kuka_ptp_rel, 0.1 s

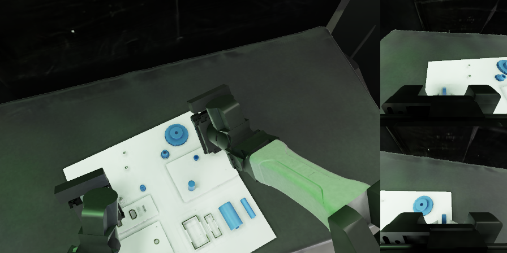R joints 14 108 66 -4 2 2, 451 -146 31, 68 12 -72, 18 -98 0, 32. L joints -23 93 43 6 -23 -19, 371 146 32, 78 9 -62, 11 -99 -1, 32. Camera 166 9 772, 40 -15 -90, -32 -95 1

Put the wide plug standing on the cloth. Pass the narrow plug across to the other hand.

R: PTP_REL {A1 0.04, A2 0.16, A3 0.18, A4 -0.12, A5 0.02, A6 0.02}
L: PTP_REL {A1 0.00, A2 0.14, A3 0.16, A4 -0.16, A5 0.01, A6 -0.06}
L: GRIP(31.4)
